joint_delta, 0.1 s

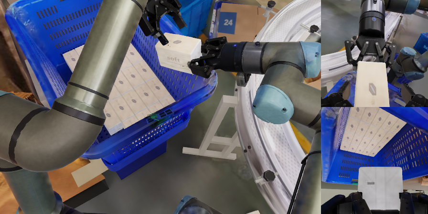R joints 63 -110 109 -90 -28 -89, 478 -58 445, 40 79 -47, -89 45 1, 52. L joints 70 -69 47 -50 -137 -75, 498 -15 502, -46 -61 -65, -85 50 14, 87. Camera 13 4 987, 48 2 -88, 4 -100 0

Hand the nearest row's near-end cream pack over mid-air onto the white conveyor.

R500500500500500500483 L506517457533503507501
